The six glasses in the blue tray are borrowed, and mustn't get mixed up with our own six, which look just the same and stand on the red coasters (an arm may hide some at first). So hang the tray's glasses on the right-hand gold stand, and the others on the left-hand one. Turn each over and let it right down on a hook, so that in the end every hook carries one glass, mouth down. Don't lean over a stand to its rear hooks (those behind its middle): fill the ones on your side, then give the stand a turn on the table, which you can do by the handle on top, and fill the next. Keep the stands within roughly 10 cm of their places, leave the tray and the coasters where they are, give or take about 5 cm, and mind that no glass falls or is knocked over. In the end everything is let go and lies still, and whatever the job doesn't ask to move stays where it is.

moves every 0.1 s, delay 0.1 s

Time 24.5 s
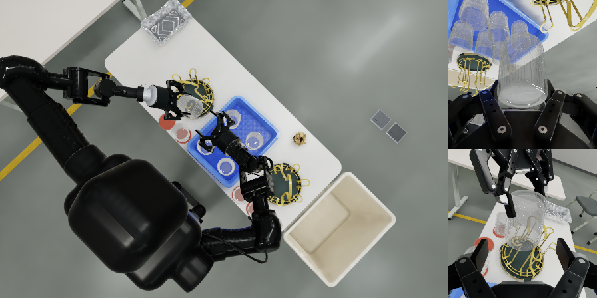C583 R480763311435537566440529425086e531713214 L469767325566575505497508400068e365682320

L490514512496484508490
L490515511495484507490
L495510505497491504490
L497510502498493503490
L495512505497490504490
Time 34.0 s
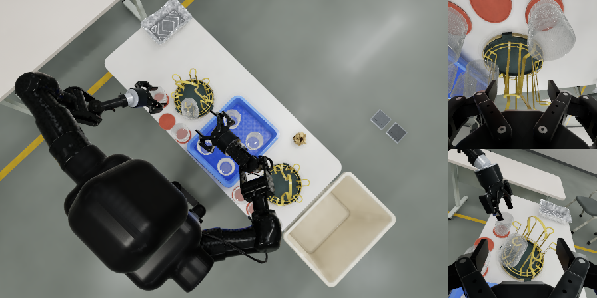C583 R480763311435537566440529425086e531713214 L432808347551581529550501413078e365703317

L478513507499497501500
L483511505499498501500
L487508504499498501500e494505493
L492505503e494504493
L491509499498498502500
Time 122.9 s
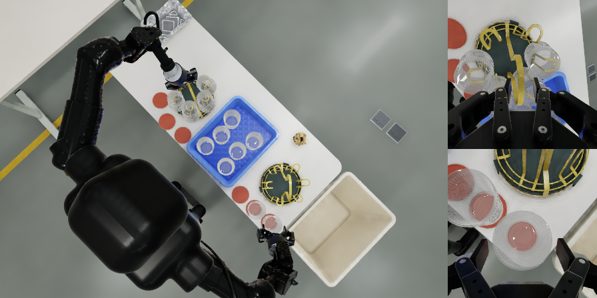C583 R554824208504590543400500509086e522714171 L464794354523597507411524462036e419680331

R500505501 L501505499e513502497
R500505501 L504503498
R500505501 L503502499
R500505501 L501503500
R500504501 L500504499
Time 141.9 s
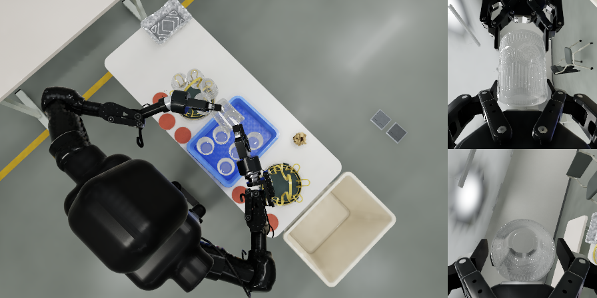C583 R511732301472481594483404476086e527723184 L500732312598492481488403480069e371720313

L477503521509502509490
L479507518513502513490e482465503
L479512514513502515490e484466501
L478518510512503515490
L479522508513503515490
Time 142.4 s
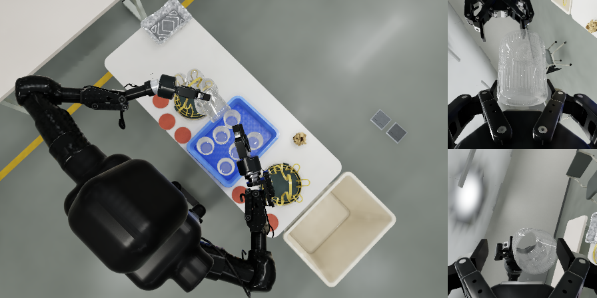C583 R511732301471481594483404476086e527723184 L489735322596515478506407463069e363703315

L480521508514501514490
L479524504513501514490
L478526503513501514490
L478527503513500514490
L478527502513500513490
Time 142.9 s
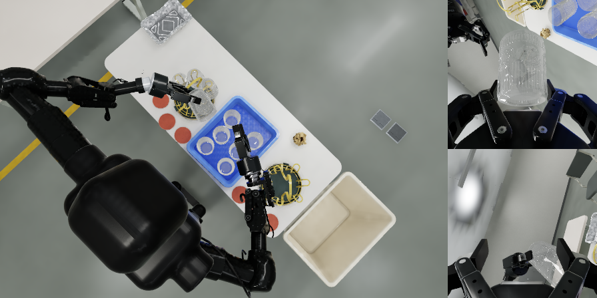C583 R511732301471481594483404476086e527723184 L479748325588544483527423442069e360690315

L478528500514500513490
L477528501514499513490
L478526501513498512490
L479526501513498511490
L481525501514498511490
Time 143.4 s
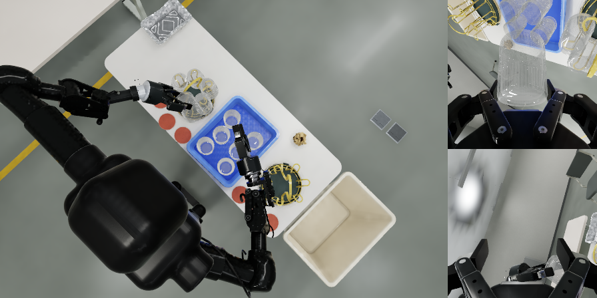C583 R511732301471481594483404476086e527723184 L467762326575566500544449426069e359686314

L482525501514498511490
L486523501513497510490
L489522502512497510490
L496513499507499505490
L500511500506499504490
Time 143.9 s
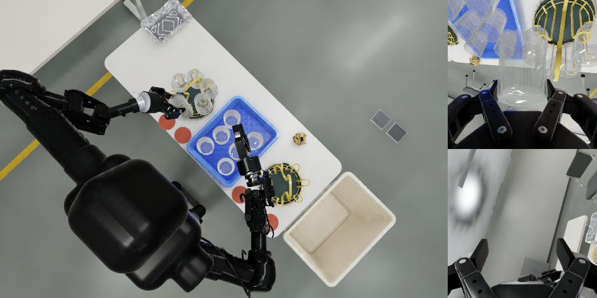C583 R511732301471481594483404476086e527723184 L459774328561577520554479419069e358692314

L498514504508498506490
L499513503508498505490
L501507501505499503490
L502506501502499502490
L503505503503499501490e499514494
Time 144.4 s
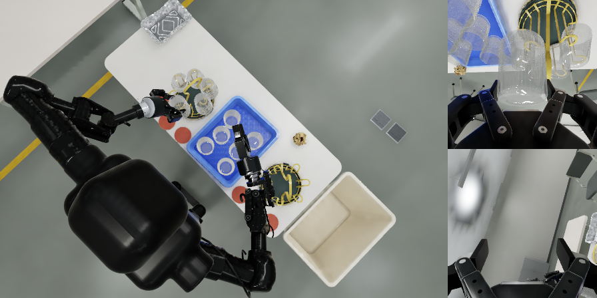C583 R511732301471481594483404476086e527723184 L457780330553579531557494418069e359701313

L503506503503500501490e498515492
L500509500501499502490
L500509501502499502490
L502506502502500502490
L501503501
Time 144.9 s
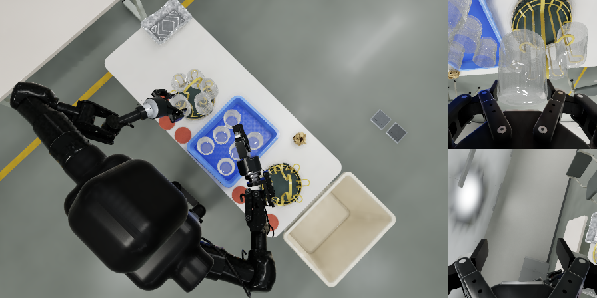C583 R511732301471481594483404476086e527723184 L458783332550579535558500419069e359707310

L501500501e497506494
Le497506493
L499503496
L500502498
hold
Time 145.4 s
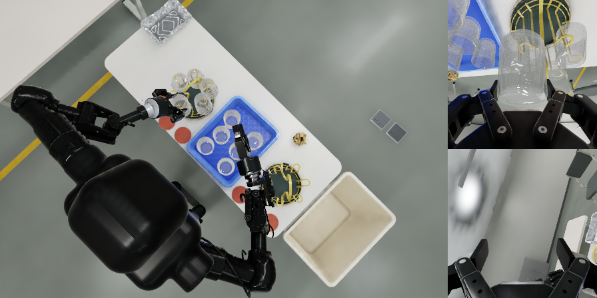C583 R511732301471481594483404476086e527723184 L458784332549579536558500419069e359709309

hold
hold
hold
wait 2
R500504499499500499500e499501499
R500516496496501496500e498502495
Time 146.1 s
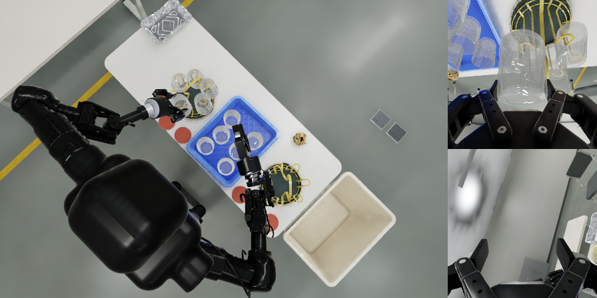C583 R511732301471482594483404476086e526723183 L458784332550579536558500419069e359709309

R501533492491502493500e496503491
R503549487487503491500e493504486
R505561480483504488500e491504482
R507571472479505485500e489503478
R510577463477505483500e487502476
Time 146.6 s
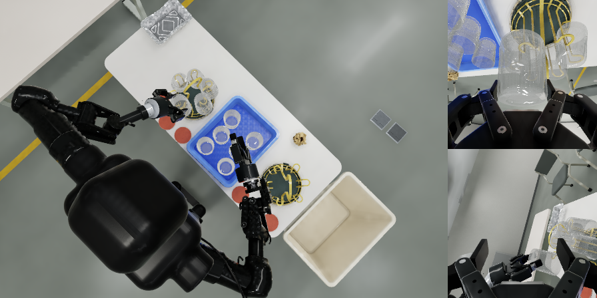C583 R511756294474509596465406499086e523725177 L458784332550579536558500419069e359709309

R513581454476505482500e485501476
R516581444474505481500e484498475
R519576435473504480500e484495476
R521568430473503479500e484493477
R523558427474503479500e485491479
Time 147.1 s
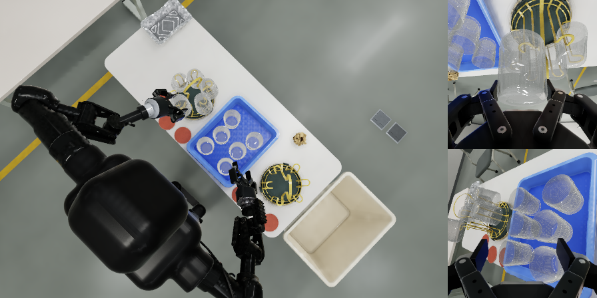C583 R519797267493558581435435541086e516724165 L458784332550579536558500419069e359709309

R523546427476501480500e486489481
R522535430478500480500e487488483
R520525436481500482500e489488486
R516516445484499485500e491489489
R514509456487498487500e493490492
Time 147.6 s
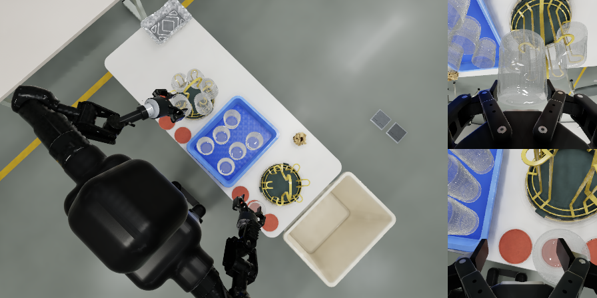C583 R532817232521582553420483558086e509719157 L458784332550579536558500419069e359709309

R510504469491499491500e495493494
R506502482495499495500e497495497
R503500493498499498500e499498499
R502499498
hold
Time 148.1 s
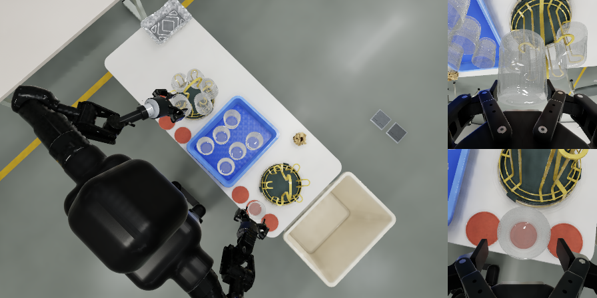C583 R535819221530585544418499557086e507717155 L458784332550579536558500419069e359709309

hold
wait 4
R500502501 L501504502
R501504502 L502509504
R501505503 L502511506
R501505504 L503510506e500512492
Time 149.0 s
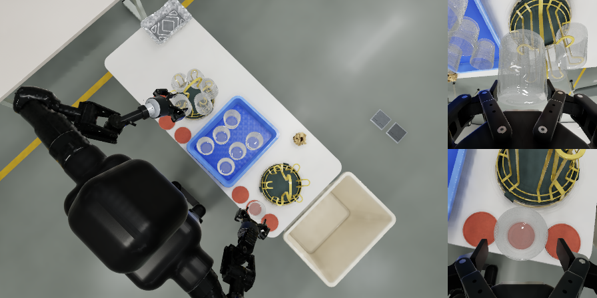C583 R536820221530585543418500557086e507718155 L459786333549579536558500419069e359710308

R500505503 L503509506e500513491
R500505503 L501513503
R500506503 L501513503
R500506504 L502511504
R500505504 L502511502
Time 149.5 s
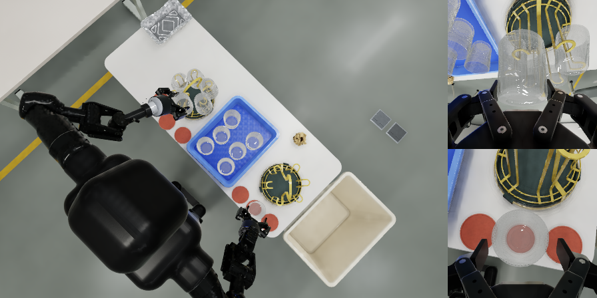C583 R537822222530585543418500557086e507721155 L460792336549579536558501419069e360715306

R500505503 L502512501e502513491
R500506503 L503512500e501514490
R500506503 L500514498
R500505504 L500513498
R500505504 L502512500
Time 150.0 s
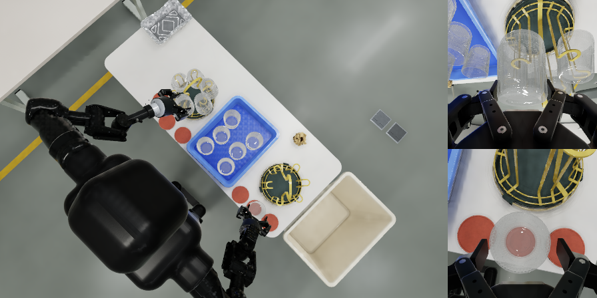C583 R538824223530585543418500557086e507723156 L460798337549579536558501419069e361720303

R499504503 L502507500
R499504502 L502506500
R499504502 L502507500e502509492
R499504503 L501507499e501509492
R499503503 L500508498
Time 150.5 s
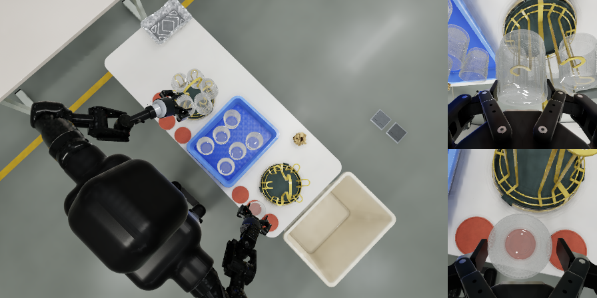C583 R539826224530585543418500557086e507725157 L461802337550579536558501418069e362723301

R499503502 L500508498
R499504502 L501507500
R499503502 L502505500
R499503502 L502504500
R499503502 L502504499
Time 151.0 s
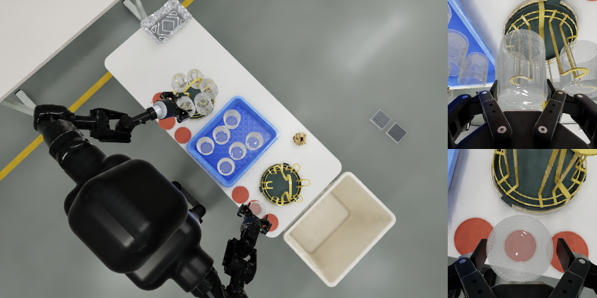C583 R539827224530585543418500557086e507727157 L461806337549579536558501419069e363725300

R499503502 L501504499
R499502502 L501503500
R499502502 L501503500
R499502502 L501503500
R498502501 L501502499
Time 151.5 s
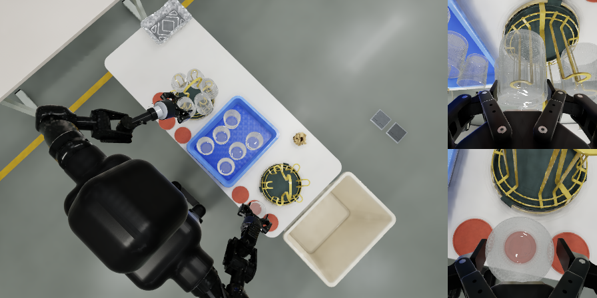C583 R540828225530585543418500557086e507728158 L461808337549579536558501419069e364726300

R498502501 L501501500
R498502501 L501501500
R499502502 L501502500
R500502502 L501502499
L501502500
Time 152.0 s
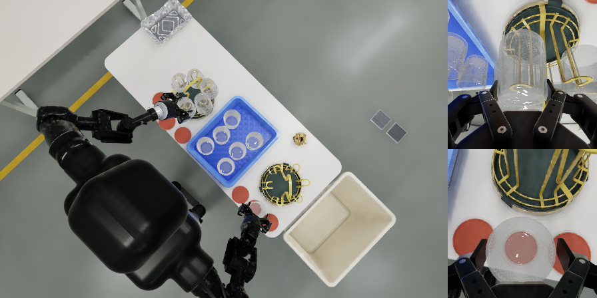C583 R539828225530585543418500557086e507728158 L461809337549579536558501419069e364727299

L501502500
R499501501 L501502500
R499502501 L501502499
L501502499
R500501500 L501502500
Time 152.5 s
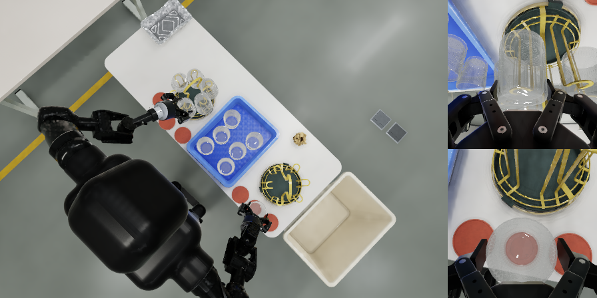C583 R539829226530585543418500557086e507729158 L461810337549579536558501419069e365728299

hold
hold
L502499499
hold
hold
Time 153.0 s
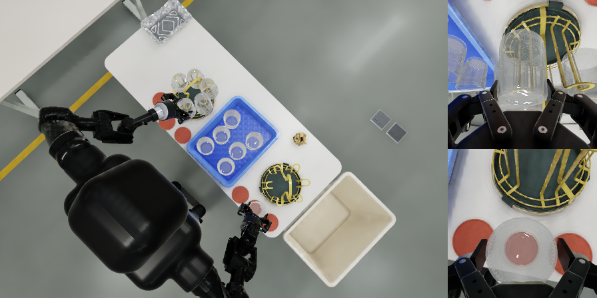C583 R539829226530585543418500557086e506729158 L461811337549579536558500419069e365728299

hold
hold
R500500500500500500473 L500500500501499500514
R500500500500500500473 L500500500501499500510
R500500500500501500480 L500501499499500500507
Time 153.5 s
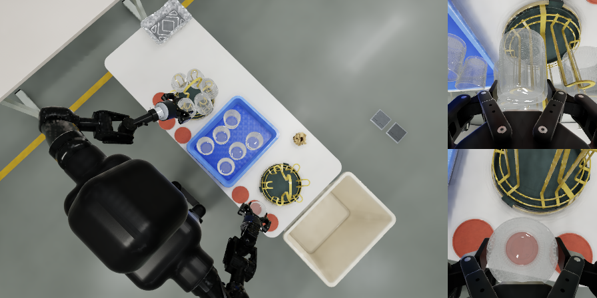C583 R539829226530585544418500557080e506729158 L461810337550579537559501419074e365728299

R500500500500500500480 L498502500
R500500500500500500480 L498501501
hold
R500490500 L495494498
R501480500 L491487495
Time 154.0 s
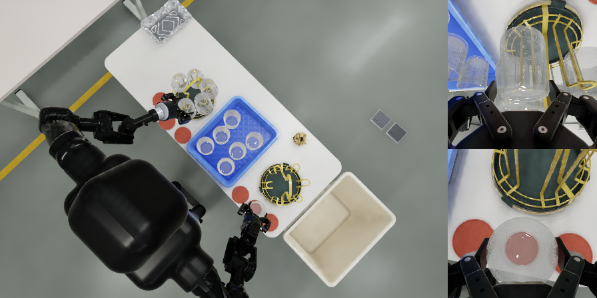C583 R539829226530585543418500557080e507728158 L461810336550579536558500419079e365728299

R503470500501500500490 L486482491
R503466501502500501490 L484480489
R500472504507500505490 L489483491495501495500
R498477509512500510490 L495487493490501491500
R497478513513501511490 L498487495489501491500
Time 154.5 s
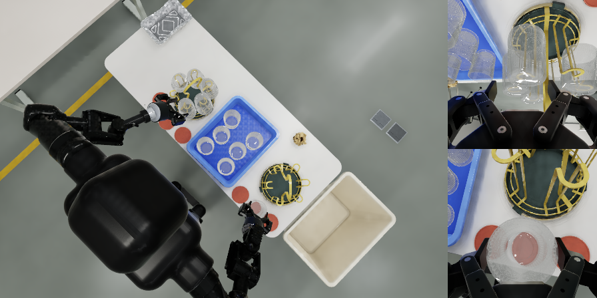C583 R537815228521583552419485556080e509717156 L457800332556577530558490419079e358719299

R498475517513501510490 L502484494489501491500
R494473523514501510490 L506479493489501490500
R494472526514501510490 L509477491489502490500
R492471529514500511490 L510476491489502491500
R491469531514500511490 L510476492490501491500
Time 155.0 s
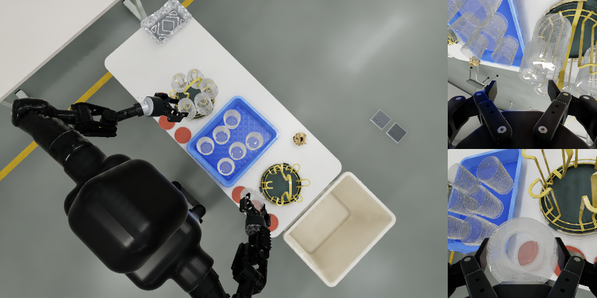C583 R533803239507572570426457551080e509713156 L460791329569571515552465422079e355712301

R490467533514501510490 L511475491491501491500
R487466535515501510490 L511475490490502491500
R485466535515500511490 L511473490490502491500
R486465535515500511490 L511474490490501492500
R486464535515500511490 L512473489490502491500
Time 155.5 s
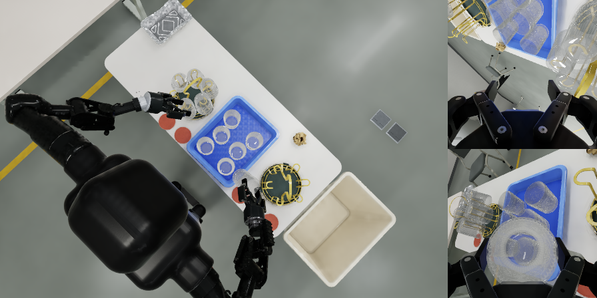C583 R526787255495552585438432539080e509716156 L467777324580560501543443430079e354708303

R485463535515500511490 L512472489491502491500
R485464534515500511490 L511473490491501491500
R485463533516500511490 L511472488490502491500
R485464531516500511490 L510473489490502491500
R485464530516500511490 L510472489490502490500
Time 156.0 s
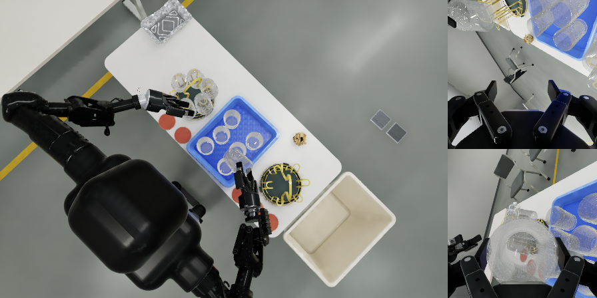C583 R518770272488527596455413519080e509725159 L473763319589544490530425441079e353706303

R486465530516500511490 L510473489490501490500
R486465529516500511490 L510473489490501491500
R485467527515500512490 L510474489490502491500
R486468526515500512490 L510474490491502490500
R488470525515500511490 L510474491490501490500
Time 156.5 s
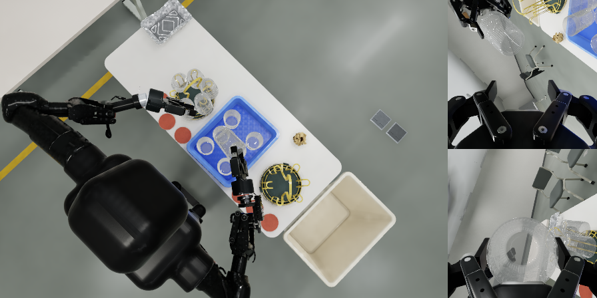C583 R511754286486498599474404494080e507738165 L478749314595526481515412455079e354707303

R489471524516500511490e488533523 L509475491490501490500
R489472523516500512490e485533525 L509476491490501489500
R490472521515500512490 L509477492490501489500
R495483512509500507490 L505487496494501494500
R499494504503500502490 L502495499
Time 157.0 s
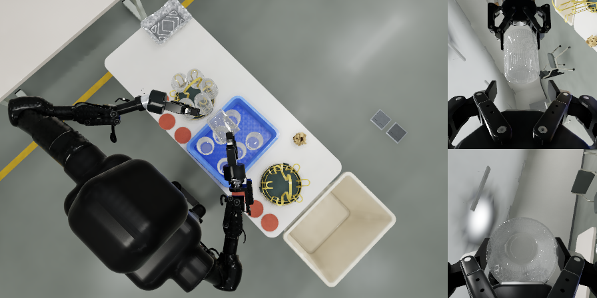C583 R505741297489471595493405470080e502753176 L482738309597506476499405470079e355712302

hold
R500498500
R500498500
R501498500
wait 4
L513501497
L523502494
L519499495
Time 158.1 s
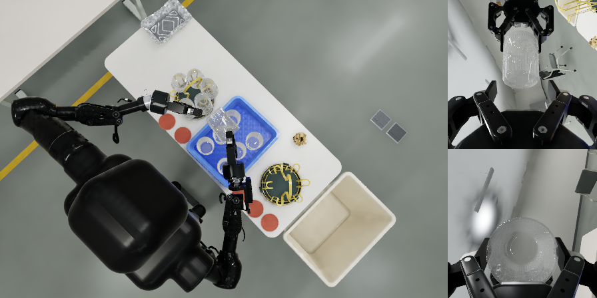C583 R505740298489470595494405469080e502753177 L485738309597506476499404471079e356714302

L516498496
L516500496
L515500496
L512500497
L507500499
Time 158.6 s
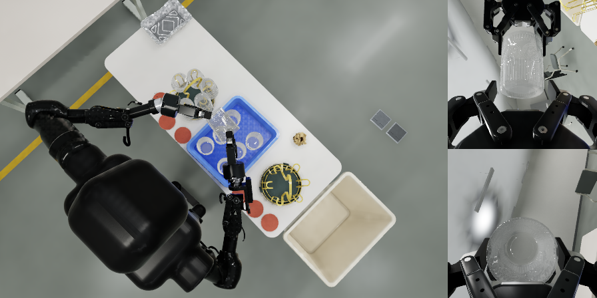C583 R505740298489470595494405469080e502753177 L493738306597505476498404471079e361722302

L505500499
L506502498
L507502498
L508501499
L508501499
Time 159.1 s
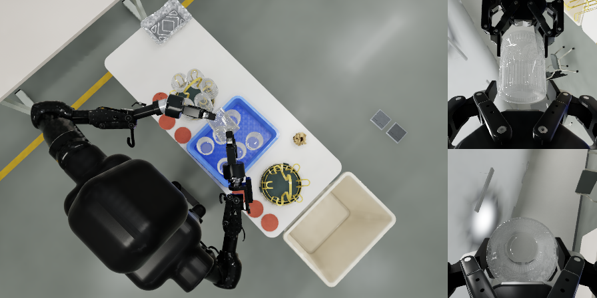C583 R505740298489470595494405469080e502753177 L496738306597505476498404471079e364724302

L504501499
hold
hold
hold
L500501500500500500477
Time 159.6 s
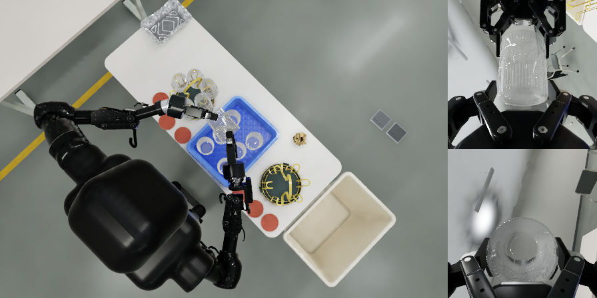C583 R505740298489470595494405469080e502753177 L498738305597505476498404471079e365726302

L500501500500500500477
L500501500500500500485
L500501500500500500487
L500501499500500500487
L500500499500500500487
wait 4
R499500500500500500514
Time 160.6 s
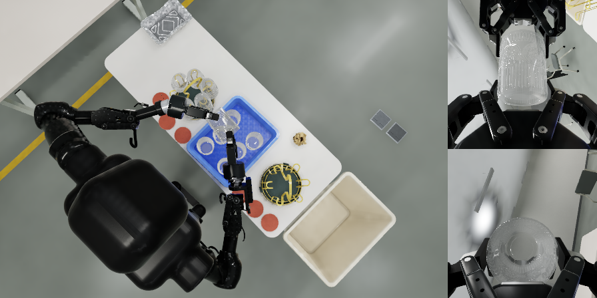C583 R506740298489470595494405469080e502753177 L498738305597505476497404471069e365726302

R499500500500500500508
R499500500500500500506
hold
hold
hold
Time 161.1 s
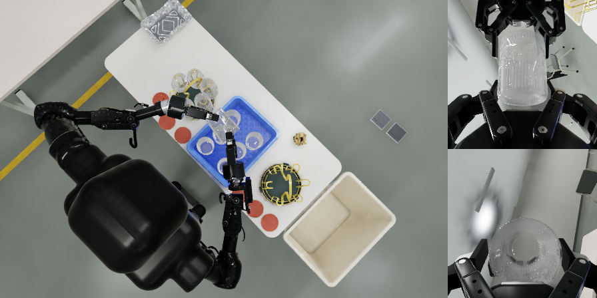C583 R505740298489469595494405468086e502754177 L498738305597505476498404471069e365725302

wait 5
L493497509
L487494518
L482495523503500503490
L479498524506501505490
L479503521510503508490
L480511519514503511490
